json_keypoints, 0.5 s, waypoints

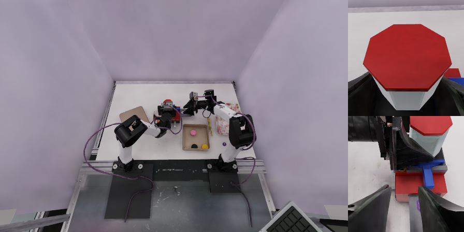R 348 -67 170, 6 97 -25, 100 -6 -1, 35. L 398 54 127, 100 0 -6, 0 -100 -2, 74. Camera -164 14 945, 51 -1 -86, 0 -100 1
{"right": {"points": [340.9, -182.9, 199.4, 320.3, -65.0, 170.2, 375.5, -68.5, 169.6]}, "left": {"points": [277.9, 54.5, 133.9, 397.6, 7.0, 126.0, 397.9, 101.4, 127.6]}}

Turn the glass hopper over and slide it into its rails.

{"right": {"points": [340.7, -182.8, 199.3, 320.4, -65.0, 170.1, 374.9, -68.5, 169.5]}, "left": {"points": [280.0, 51.7, 139.0, 399.3, 7.6, 134.9, 400.6, 92.3, 135.1]}}
